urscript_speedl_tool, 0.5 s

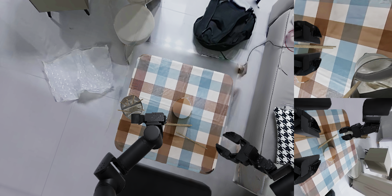R 362 1236 -5, -61 64 47, 61 0 79, 47. L 86 1439 93, 17 98 -1, 3 0 100, 25. Camera 1520, 1 99 16, 100 -1 0

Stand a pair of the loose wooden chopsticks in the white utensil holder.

speedl(in_tool([0.000, 0.000, 0.000, 0.00, 0.00, 0.00]), a=5) # right
rq_move(103) # right
speedl(in_tool([0.005, 0.004, 0.029, 0.00, 0.01, 0.00]), a=5) # left
rq_move(176) # left
